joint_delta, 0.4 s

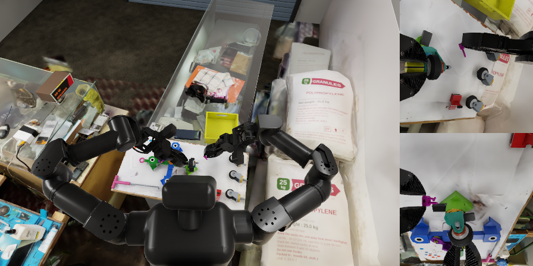R joints -87 -62 90 -103 2 -46 44, 383 -80 75, -4 69 -72, 12 72 68, 16. L joints -97 60 -88 -126 83 49 -32, 328 29 101, -14 -71 -70, -97 -4 23, 15. Camera -159 -7 1091, 55 -3 -84, -2 -100 3

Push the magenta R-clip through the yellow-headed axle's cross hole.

R511450529449369605546484 L500500500500500500500485
